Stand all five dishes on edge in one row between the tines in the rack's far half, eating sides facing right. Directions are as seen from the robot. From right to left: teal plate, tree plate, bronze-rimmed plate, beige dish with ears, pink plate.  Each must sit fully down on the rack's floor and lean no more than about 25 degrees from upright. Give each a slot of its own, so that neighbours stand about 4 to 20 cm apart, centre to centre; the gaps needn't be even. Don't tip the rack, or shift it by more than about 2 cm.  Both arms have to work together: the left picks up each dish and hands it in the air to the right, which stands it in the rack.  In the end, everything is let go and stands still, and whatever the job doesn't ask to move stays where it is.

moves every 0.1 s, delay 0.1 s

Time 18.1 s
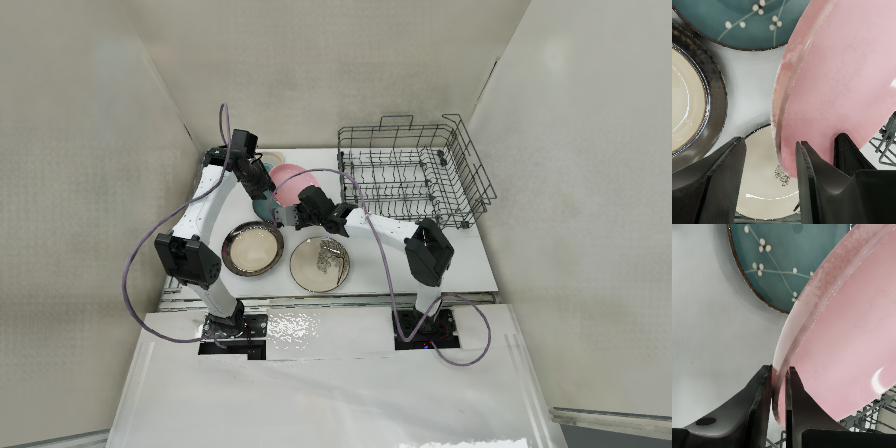C559 R477701386438561549494434575007 L451684390511589545586469541031

R512450522489502521494 L483489502496490497500
R506452510490500519494 L482503508494488496500
R504451504490499518494 L484516517493486495500
R504452500489499517494 L488524523494486494500
R506451500488499516494 L489526526495485493500
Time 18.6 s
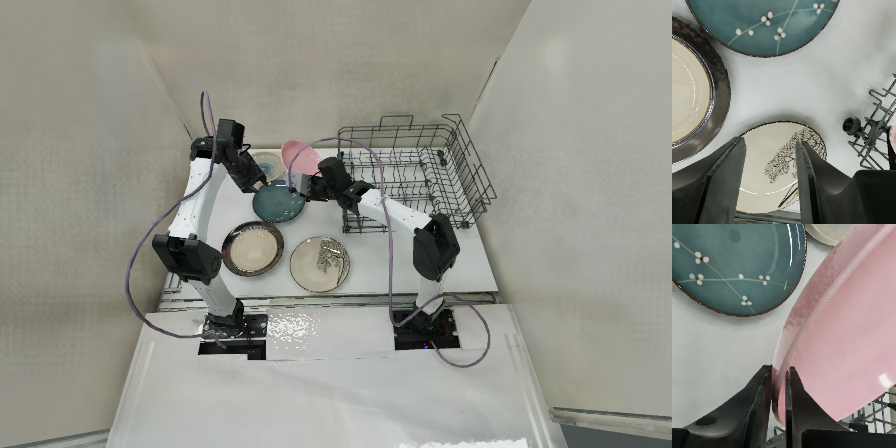C559 R482688399429551548513442580007 L445679392508590544579468552031

R510448503488501516494 L488527532497484493500
R513450504487501516494 L488528536499484492500
R513457502486501515494 L488529537500484492500
R516465502484501514494 L488530538501483492500
R519471503483501513494 L488532538500483492500
